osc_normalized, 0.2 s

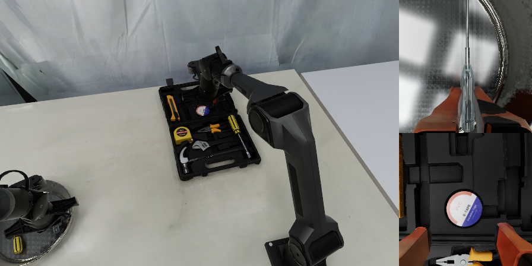R 516 -177 92, 33 1 -95, 5 -100 0, 62. L 223 306 21, 16 6 -99, 33 -94 0, 12. Camera -92 -15 717, 60 -15 -78, -21 -98 2

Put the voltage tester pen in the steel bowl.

[0.000, 0.000, 0.000, 0.000, 0.000, 0.000, -0.28, -0.003, 0.000, 0.001, 0.005, -0.002, -0.001, 0.50]
